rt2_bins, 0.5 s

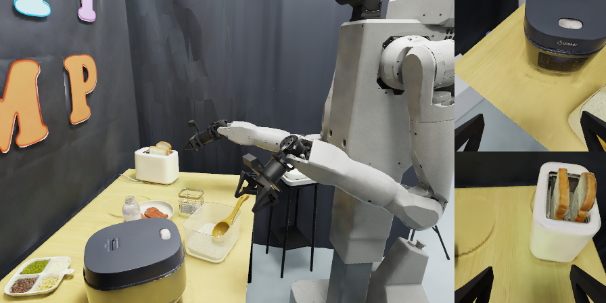R 711 -418 234, 84 -22 -50, -25 -97 0, 69. L 494 249 293, 70 32 -64, 42 -91 1, 89. Base. Head 0 56. Camera 596 1006 725, -6 -94 -34, -100 6 0

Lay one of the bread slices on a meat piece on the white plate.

0 158 99 132 129 129 110 56 128 128 128 128 128 128 2 128 128 128 128 128
